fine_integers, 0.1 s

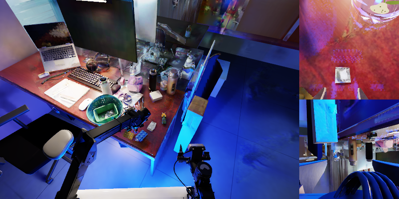R 238 -301 88, 96 1 -27, 0 100 4, 88. L 409 13 36, 43 17 -89, 35 -94 -1, 31. Camera -58 -69 839, 65 -3 -76, -3 -100 1
23821,-30127,8814,274,18410,319,8766,40880,1350,3635,-29195,-5238,-7034,3096

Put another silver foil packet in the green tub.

23823,-30126,8811,274,18410,324,8780,40967,1536,3464,-29071,-5311,-7009,3139
